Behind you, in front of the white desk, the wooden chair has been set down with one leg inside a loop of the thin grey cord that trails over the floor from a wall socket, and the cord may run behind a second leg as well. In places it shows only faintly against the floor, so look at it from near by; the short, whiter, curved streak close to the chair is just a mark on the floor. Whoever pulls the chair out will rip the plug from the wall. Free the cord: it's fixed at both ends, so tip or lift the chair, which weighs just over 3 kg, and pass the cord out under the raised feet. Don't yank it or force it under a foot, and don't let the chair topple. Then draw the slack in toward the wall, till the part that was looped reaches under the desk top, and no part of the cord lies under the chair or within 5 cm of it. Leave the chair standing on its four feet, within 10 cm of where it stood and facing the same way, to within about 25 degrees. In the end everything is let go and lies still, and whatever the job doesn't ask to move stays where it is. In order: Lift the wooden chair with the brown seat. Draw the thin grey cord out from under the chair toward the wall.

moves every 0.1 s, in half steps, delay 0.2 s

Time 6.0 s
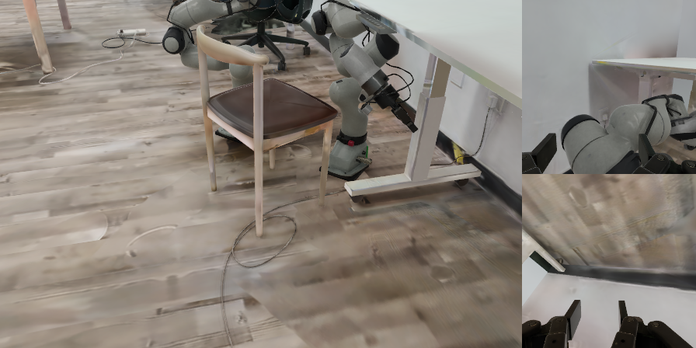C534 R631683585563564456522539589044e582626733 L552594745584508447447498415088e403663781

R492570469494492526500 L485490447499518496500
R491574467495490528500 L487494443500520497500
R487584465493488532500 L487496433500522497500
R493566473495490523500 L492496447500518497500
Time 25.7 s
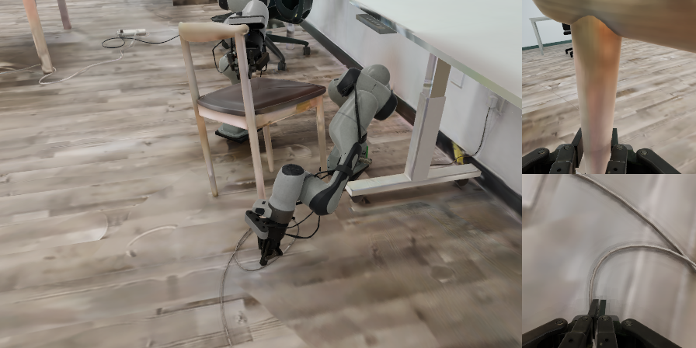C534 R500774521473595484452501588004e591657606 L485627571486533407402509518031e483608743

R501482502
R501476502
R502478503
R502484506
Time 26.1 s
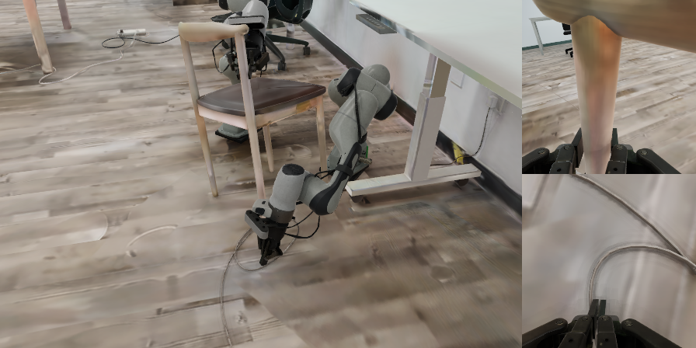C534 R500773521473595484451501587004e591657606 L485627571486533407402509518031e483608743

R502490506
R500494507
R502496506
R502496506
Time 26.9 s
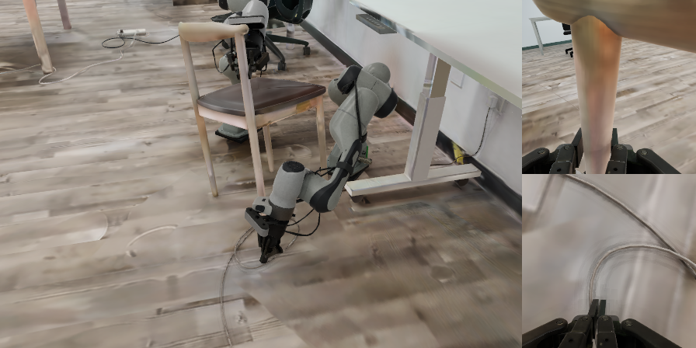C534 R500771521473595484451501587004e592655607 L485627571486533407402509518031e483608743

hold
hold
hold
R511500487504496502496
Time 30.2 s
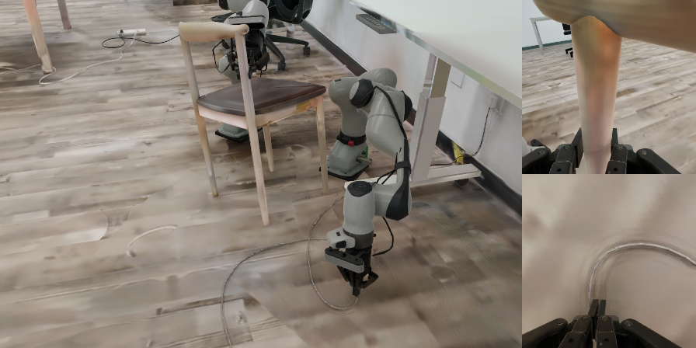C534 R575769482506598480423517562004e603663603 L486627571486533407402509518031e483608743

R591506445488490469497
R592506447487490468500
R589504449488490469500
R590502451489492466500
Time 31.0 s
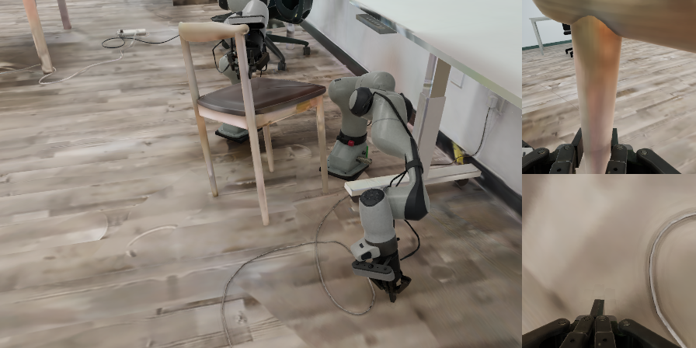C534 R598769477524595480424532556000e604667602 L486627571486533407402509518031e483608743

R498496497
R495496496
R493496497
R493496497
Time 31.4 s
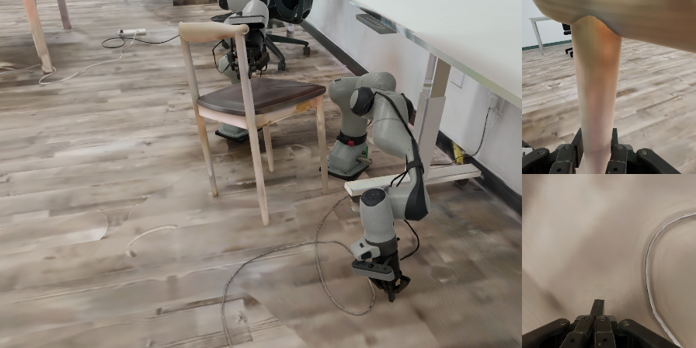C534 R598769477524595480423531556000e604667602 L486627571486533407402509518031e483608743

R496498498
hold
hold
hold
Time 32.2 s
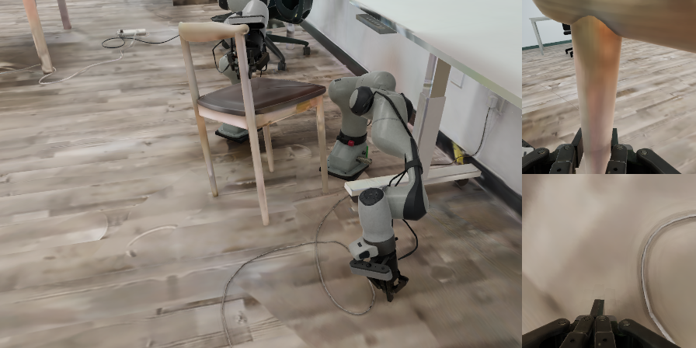C534 R597769477524595480424531557000e604667602 L486627571486533407402509518031e483608743

hold
R490500503501492509518
R479500508504486517518
R468500513508480526530
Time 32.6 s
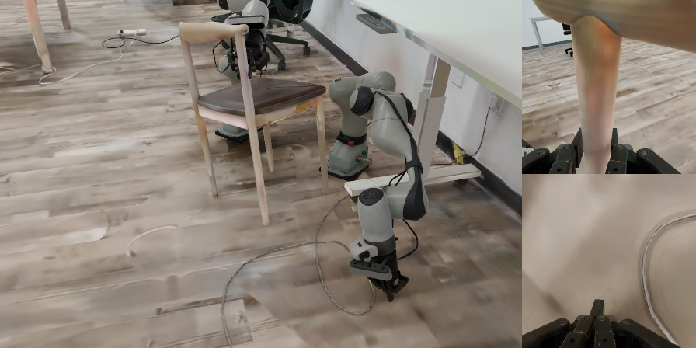C534 R597769477524595480424531557001e604667602 L485627571486533407402509518031e483608743

R458500517510476532518
R456498517511476536519
R456498514512474538507
R455498512511474539505
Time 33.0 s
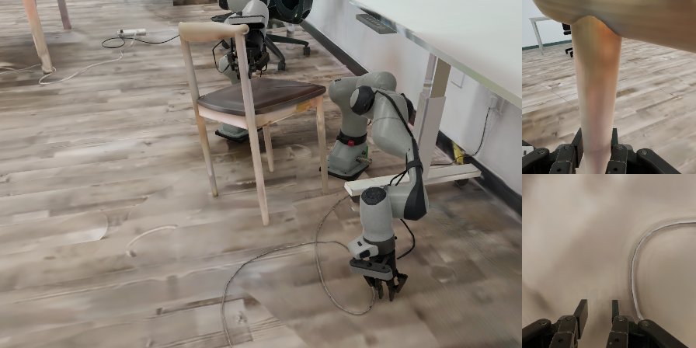C534 R593769479516597484417522552032e605667602 L485627571486533407402509518031e483608743

R455500510511472539500
R465514503509480530500
R474530498506486523500
R480540492504490517500
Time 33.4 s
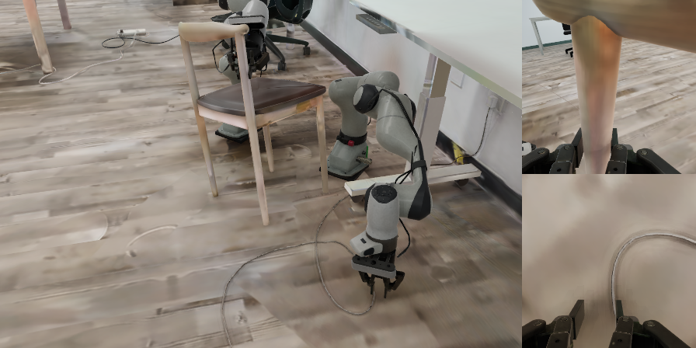C534 R588768482505599489411510545037e607667603 L485627571486533407402509518031e483608743

R480544489503492515500
R482538485502492513500
R483530483499492513500
R483520480499492513500
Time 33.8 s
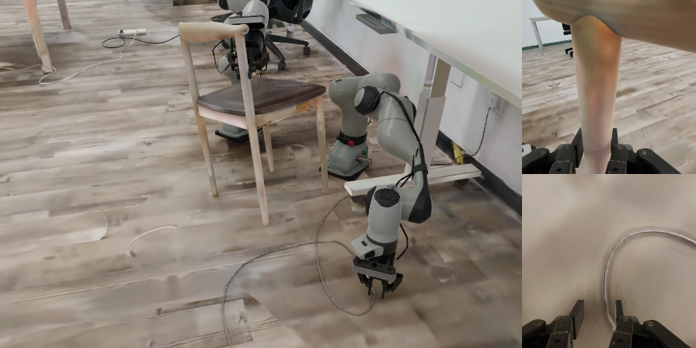C534 R587772483503600492410506543037e607668602 L485627571486533407402509518031e483608743

R483512480498492511500
R485508482498494511463
R485508482500494510463
R483508483500494510466
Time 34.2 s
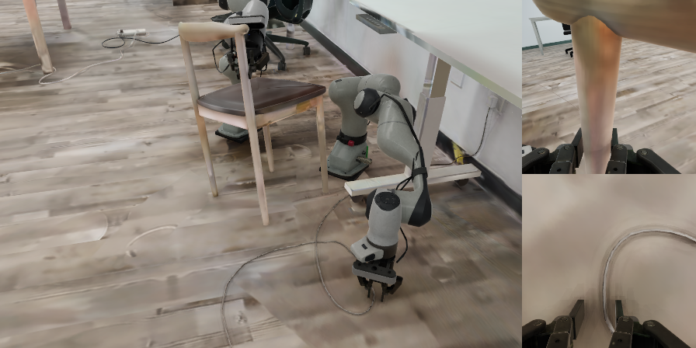C534 R587774483502600492410505543035e607670602 L485627571486533407402509518031e483608743

R484510484500494510480
R487508485500494510495
R492504486499496508500
R492506486497496507500
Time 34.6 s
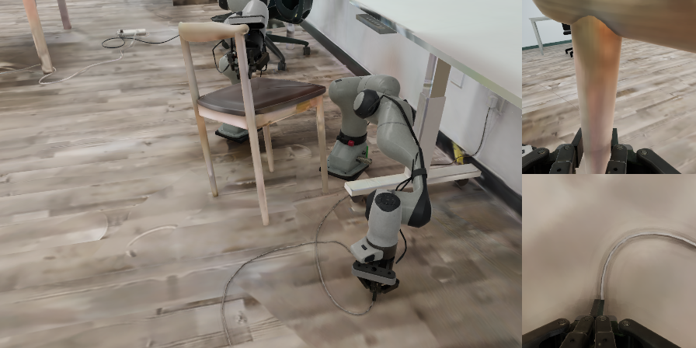C534 R586774483501600492409504542000e607671602 L485627571486533407402509518031e483608743

R492506489499498506500
R492506489499498506500
R493506490499498506500
R494504492
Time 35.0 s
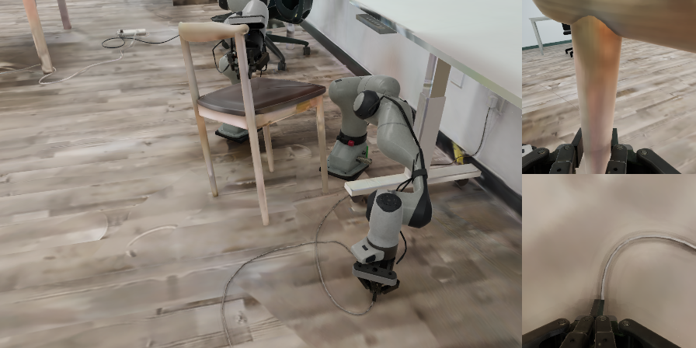C534 R586774482500600492409503541000e607672601 L485627571486533407402509518031e483608743

R495500496
R497488500
R500480503
R502474503
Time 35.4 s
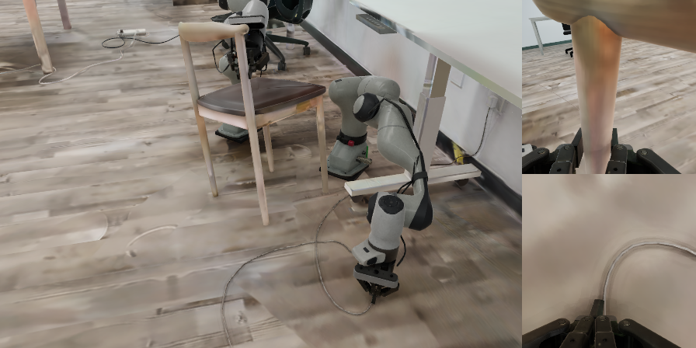C534 R585775481497600491408501539000e607675601 L485627571486533407402509518031e483608743

R505466504
R510466503
R511468505
R513470505
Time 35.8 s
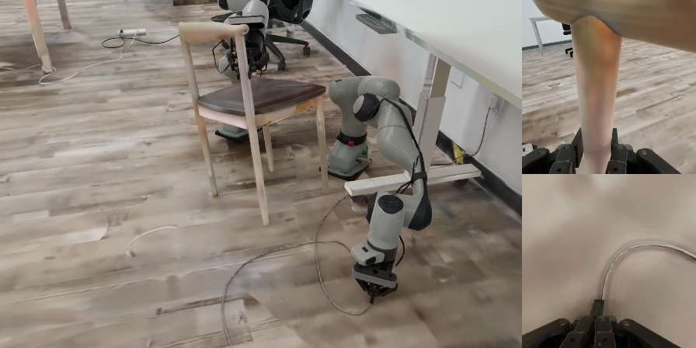C534 R584775481496600491408500539000e607675601 L485627571486533407402509518031e483608743

R513472505
R515472507
R512474506
R512476506
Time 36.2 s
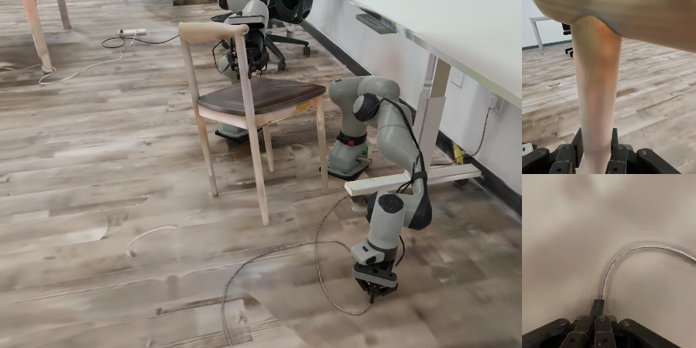C534 R584774480496599491408500539000e607674601 L485627571486533407402509518031e483608743

R510482507
R507490507
R506500508
R506506508
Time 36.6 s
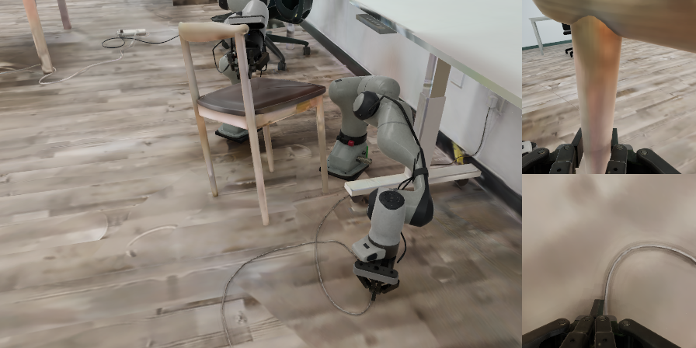C534 R585771480497600491408501540000e607673601 L485627571486533407402509518031e483608743

R505508507
R505504504
hold
R499498496
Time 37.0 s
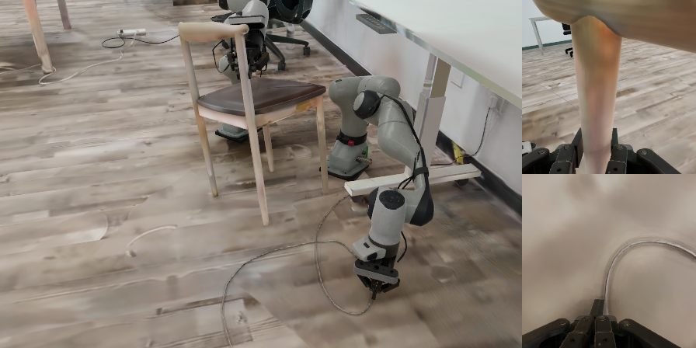C534 R585771481497600492408501540000e607672601 L485627571486533407402509518031e483608743

R499496496
R498498497
hold
hold
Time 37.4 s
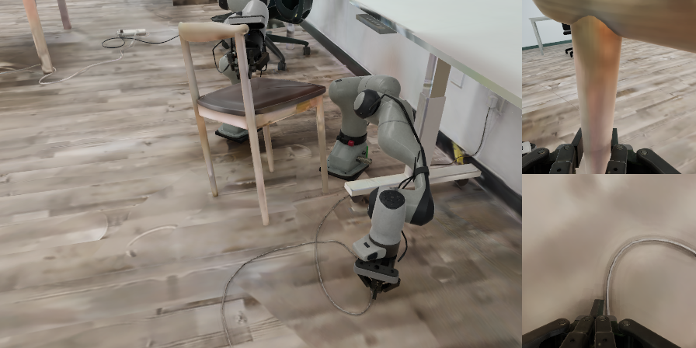C534 R586771481498600492408501540000e607672602 L485627571486533407402509518031e483608743

hold
hold
R493502497501498502529
R487504495501496502529
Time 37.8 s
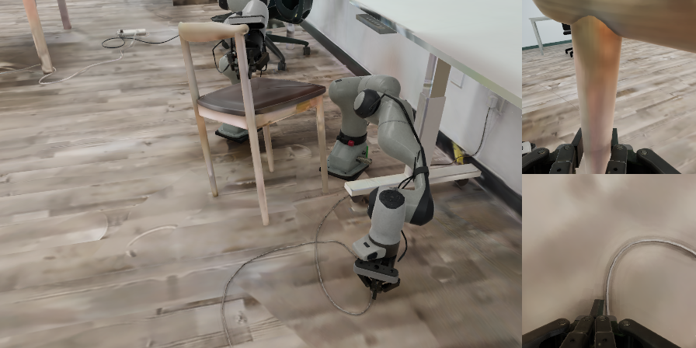C534 R585771481498600491409501540000e607671602 L485627571486533407402509518031e483608743

R485504493501496502527
R488504494501496502515
R490504493
R494510492
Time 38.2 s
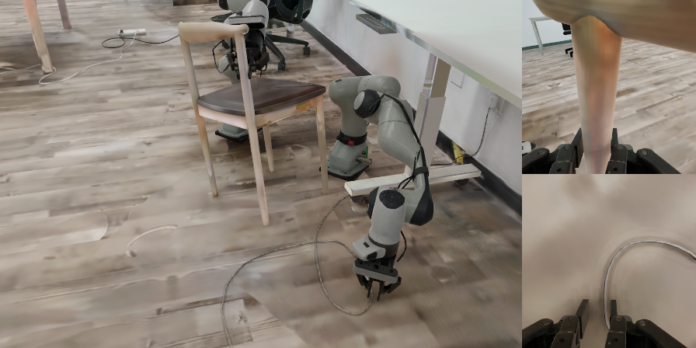C534 R585771481497600492408500540027e607671602 L485627571486533407402509518031e483608743

R494516492
R494522492
R494526492
R496526491
R496524488
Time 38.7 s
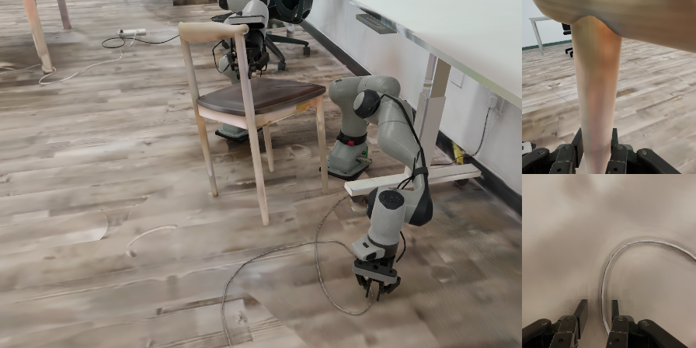C534 R584772482496600492408500540029e607672601 L485627571486533407402509518031e483608743

R495520486
R496518483
R495518482
R495520482
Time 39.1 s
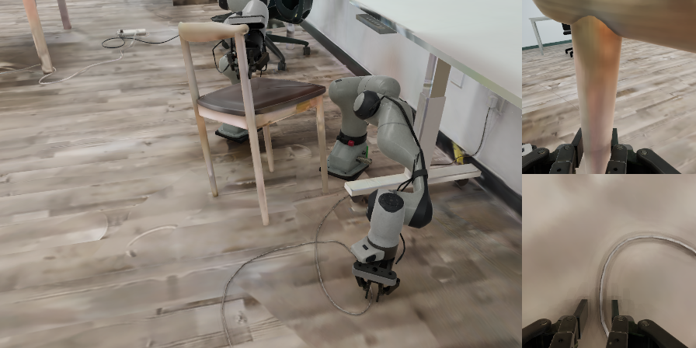C534 R584774483496600493408499540029e607673601 L485627571486533407402509518031e483608743

R495520482
R495520482
R496520481
R496520481
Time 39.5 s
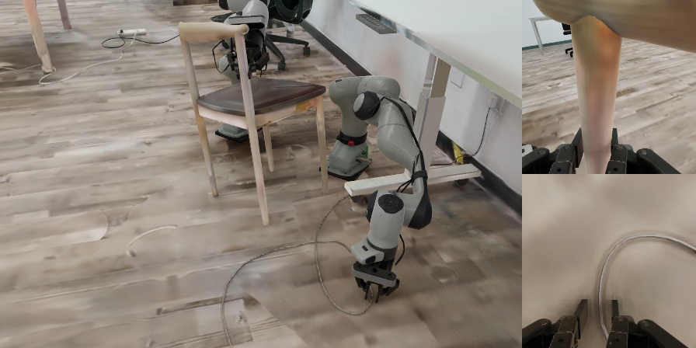C534 R584775483496600493408499540029e607673601 L485627571486533407402509518031e483608743

R496524481
R496526481
R496526481
R500500500500500500500
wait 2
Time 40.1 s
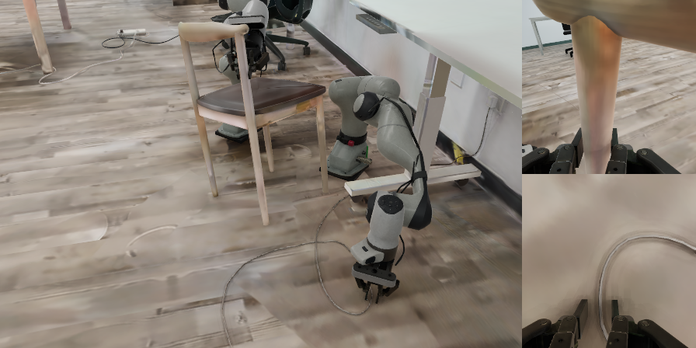C534 R584775483496600493408499540029e607673601 L485627571486533407402509518031e483608743

hold
hold
R500504500
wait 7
R499528498
R499532498
R499534498500500500471
R499534498500500500471
R499534498500500500473
R497532500500500500488e495528496
R494530499
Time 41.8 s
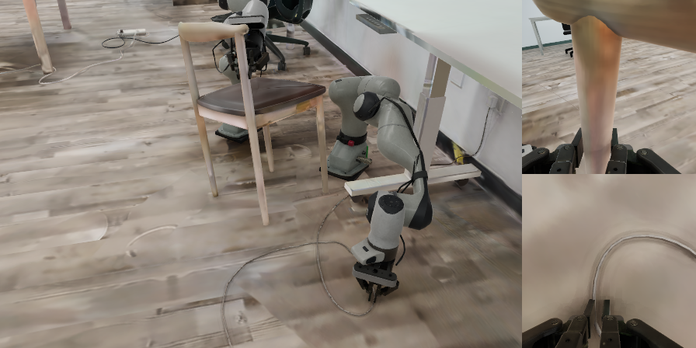C534 R585775483497600493408500540008e607673601 L485627571486533407402509518031e483608743

R494530499
R494530499
R494530499
R494530499
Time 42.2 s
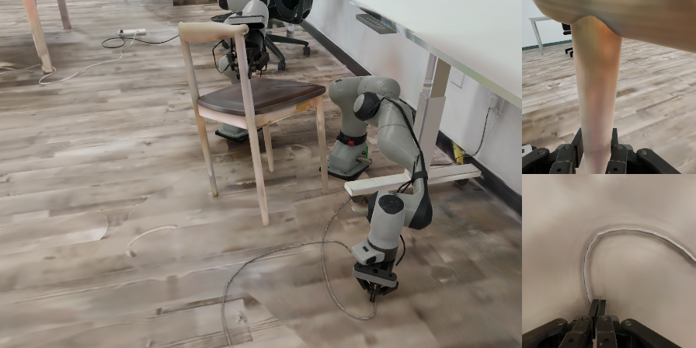C534 R585775483496600493408500540004e607673601 L485627571486533407402509518031e483608743

R494530499
R494530499
R494530499
R494530499
R494530499
R494530499
R500500500
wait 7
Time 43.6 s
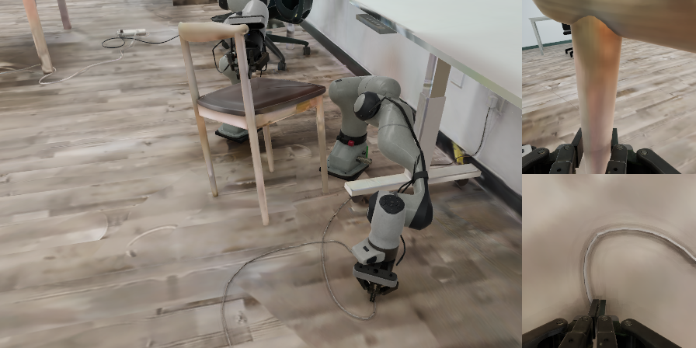C534 R585775483496600493408499540004e607673601 L485627571486533407402509518031e483608743

hold
hold
R503492498
R506484498499498498497
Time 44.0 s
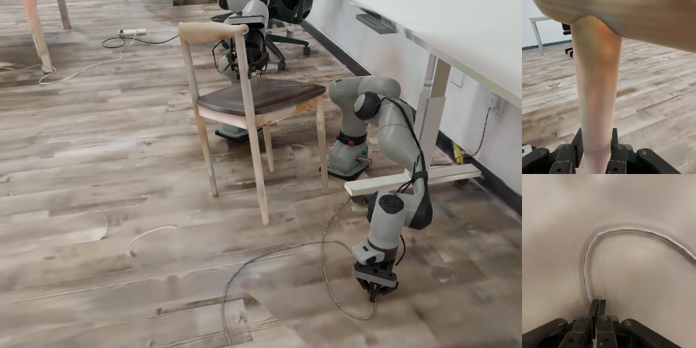C534 R585775483496600493408500540004e608673601 L485627571486533407402509518031e483608743

R521478492498498494497
R536474489495496489497
R561474482492494481497
R580474475490492475497
R595478472488490472497
R601480470485490469497
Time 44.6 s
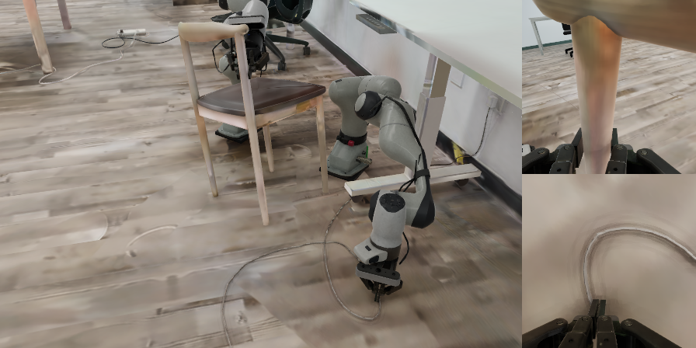C534 R589774481501600491408504539004e608673601 L485627571486533407402509518031e483608743

R588482472486492470497
R588484475486492470497
R590482475487492468497
R588482475487492468497
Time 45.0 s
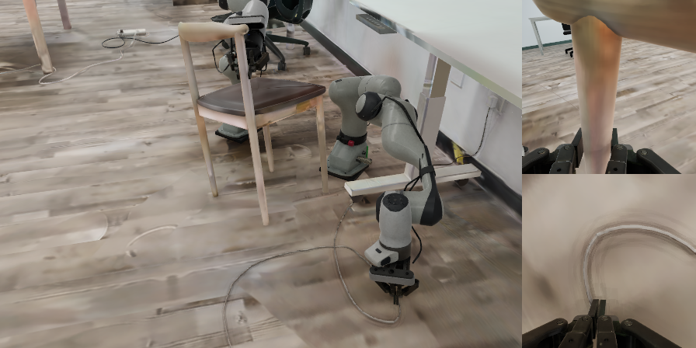C534 R603773478514598486408518535004e609672601 L485627571486533407402509518031e483608743

R593480476487492468497
R596478473484492467497
R594478473485492469497
R595478475484492467497
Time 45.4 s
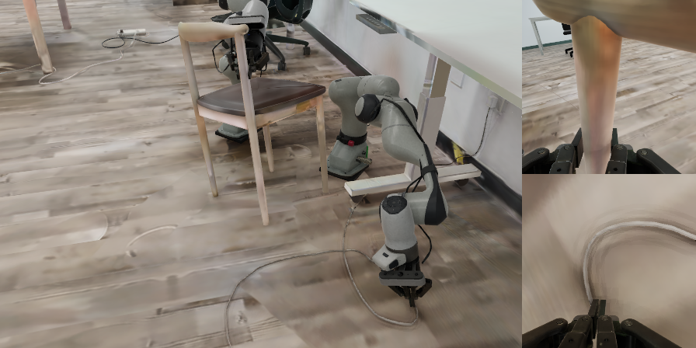C534 R616773475527594482410532531004e609673601 L485627571486533407402509518031e483608743

R596478473484492467497
R589480474485492469497
R589480474484492470497
R591480473482492468497
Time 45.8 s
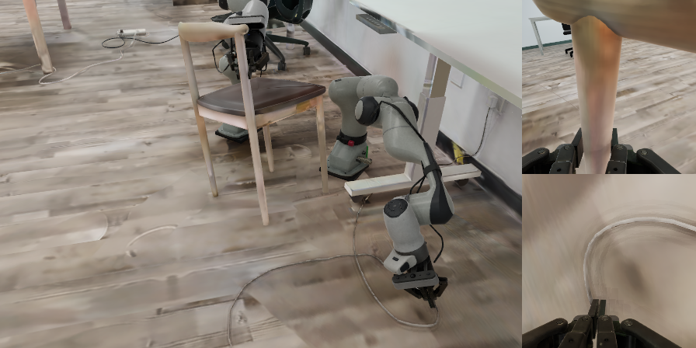C534 R632772473543588477416548525004e610674601 L485627571486533407402509518031e483608743

R580478471484494470497
R579478469484494470497
R575474467484496470497
R563474465483496473497
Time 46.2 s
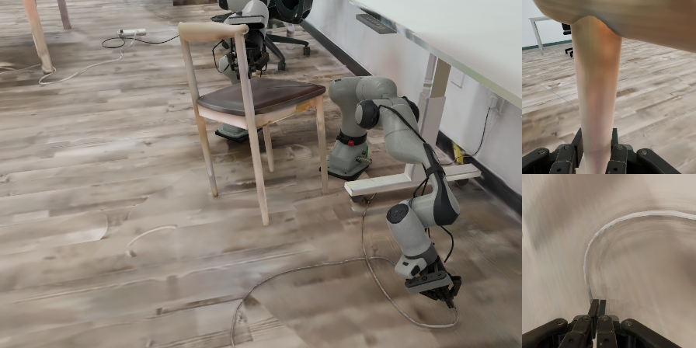C534 R644772473553581476421558519004e610675601 L485627571486533407402509518031e483608743

R556474465484498474497
R545472466487498478497
R537472466486500480497
R530470466487500482497
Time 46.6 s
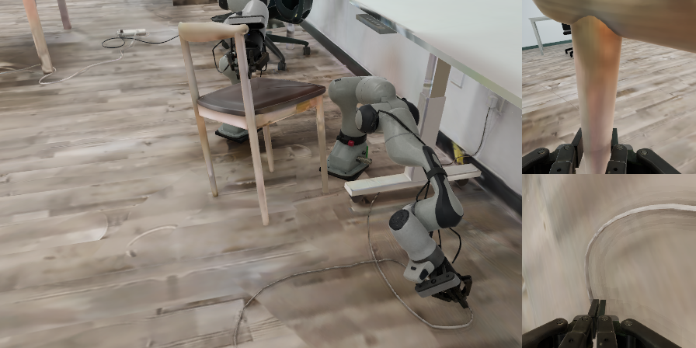C534 R654772473562574474427566515004e610678601 L485627571486533407402509518031e483608743

R523470467488500484497
R519470467490500485497
R517470468490500485497
R517470468490500485497
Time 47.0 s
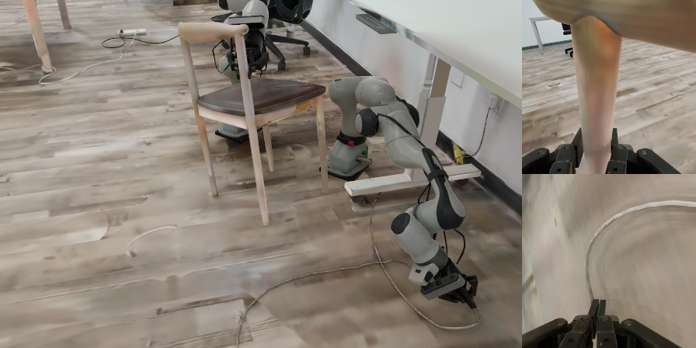C534 R659772472566571473430570513004e611680601 L485627571486533407402509518031e483608743

R518468470490500485497
R511468470491502487497
R505468472492502489497
R499470471490502490497
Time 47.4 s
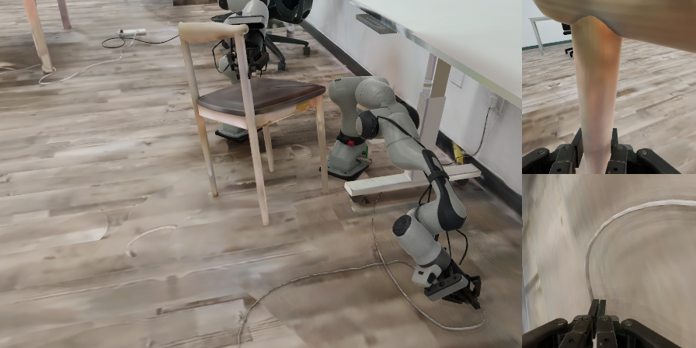C534 R662772472568568473432572511004e611682601 L485627571486533407402509518031e483608743

R496470471491502491497
R496470471491502491497
R496470471491502491497
R494472475493502493497
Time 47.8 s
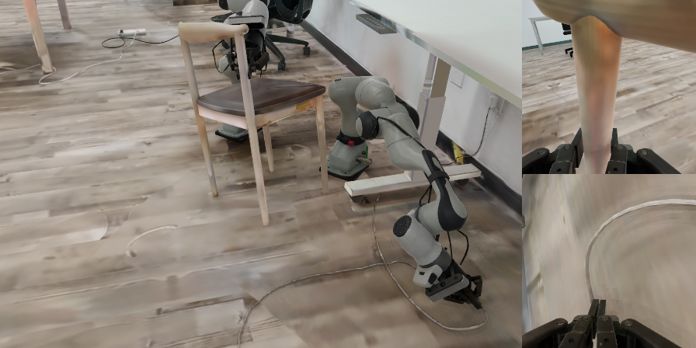C534 R663771472568568473432573511004e611683601 L485627571486533407402509518031e483608743

R493480480494502495497
R496488488
R501494494
R504500499
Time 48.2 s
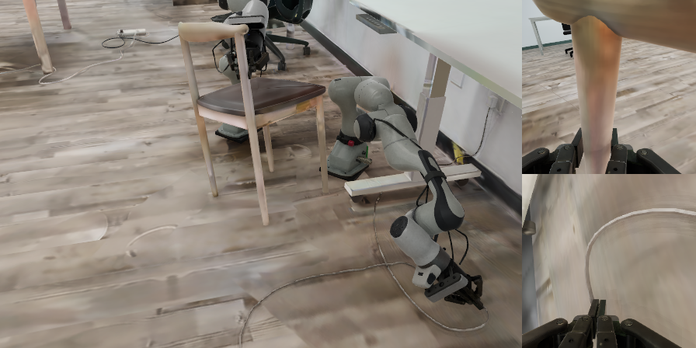C534 R662768468571564470435576509004e610684600 L485627571486533407402509518031e483608743

R505502504
R503502505
R502502503
hold
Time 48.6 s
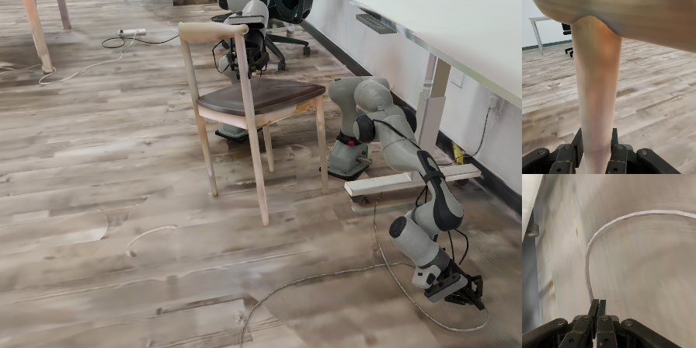C534 R663768468571563469436576508004e609685600 L485627571486533407402509518031e483608743

hold
hold
R497502502
R497502502
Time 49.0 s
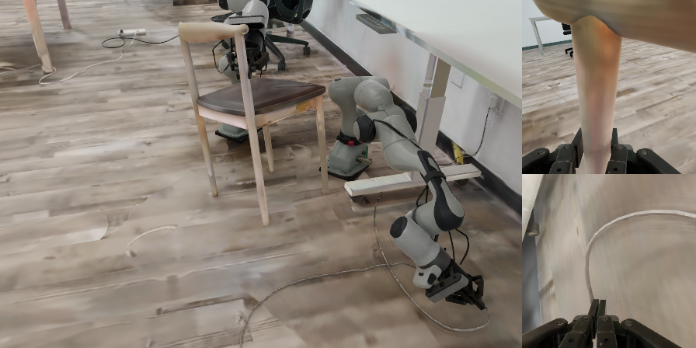C534 R663768468571563469436576508004e610685600 L485627571486533407402509518031e483608743

R497502502
R497502502
R497502502
R497502502
R498502504
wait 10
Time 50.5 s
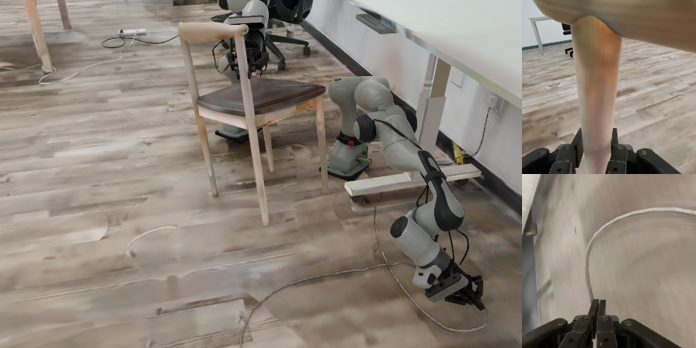C534 R663768468571564469435576508004e610685600 L485627571486533407402509518031e483608743

hold
hold
hold
hold
